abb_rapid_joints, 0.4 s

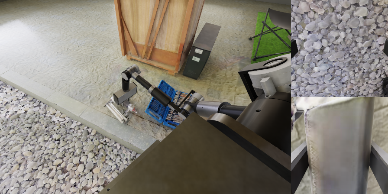R joints 131 -77 -104 -63 18 91 6, 662 -347 47, 19 0 -98, 1 -100 0, 44. L joints -112 -87 103 -111 -10 132 -17, 531 415 212, -1 0 -100, -1 -100 0, 82. Torso joints 0. Base. Head -42 50. Camera 126 -53 822, 48 -43 -77, -67 -74 0
T_ROB_R: MoveAbsJ [131.2,-77.4,-104.4,-62.9,17.8,90.6,6.2], vmax, fine, tool0;
T_ROB_R: g_MoveTo 44.4;
T_ROB_L: MoveAbsJ [-111.6,-87.2,103.3,-111.1,-9.9,131.9,-17.2], vmax, fine, tool0;
T_ROB_L: g_MoveTo 82.0;
Set_torso [0.0];
Set_base [0.0,0.0,0.0];
Set_head [-41.7,50.0];

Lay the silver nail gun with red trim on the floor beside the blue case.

T_ROB_R: MoveAbsJ [131.7,-77.3,-104.2,-64.2,17.9,92.1,6.4], vmax, fine, tool0;
T_ROB_R: g_MoveTo 0.0;
Set_base [-0.1,0.0,0.0];
Set_head [-41.6,50.0];
